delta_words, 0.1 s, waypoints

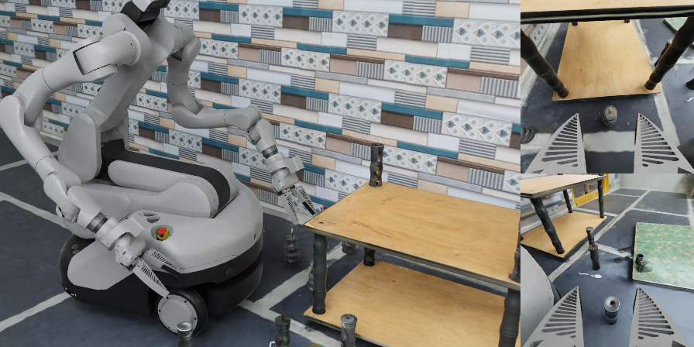R -245 840 1435, 76 64 -15, -20 1 -98, 94. L 154 857 1912, 46 81 -37, -63 1 -77, 93. Base. Camera 1118, 0 34 94, 100 0 0

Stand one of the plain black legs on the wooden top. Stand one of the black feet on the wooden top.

R left 17 down 25 near 5 open 1 L left 1 down 30 near 11 open 1 B500500500
